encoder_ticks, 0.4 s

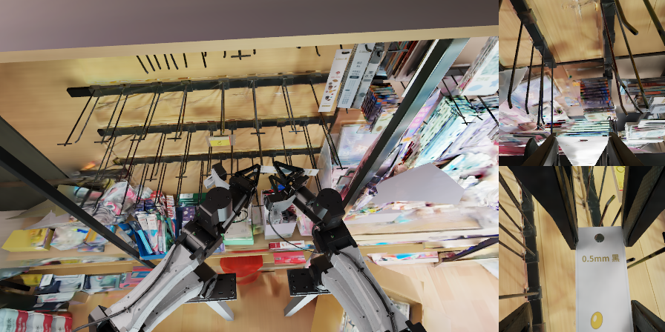R joints 17 31 22 12 -21 -81, 245 -52 785, 78 62 6, 4 -14 99, 67. L joints -43 38 36 -2 -9 -84, 238 5 808, 83 -56 -8, 0 -14 99, 33. Camera -159 31 1420, 56 -1 -83, -6 -100 -2
2239,2398,2296,2187,1804,1124,67,1561,2481,2453,2025,1951,1093,33

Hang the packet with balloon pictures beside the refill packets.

2240,2394,2314,2184,1814,1118,68,1561,2481,2453,2025,1951,1093,28
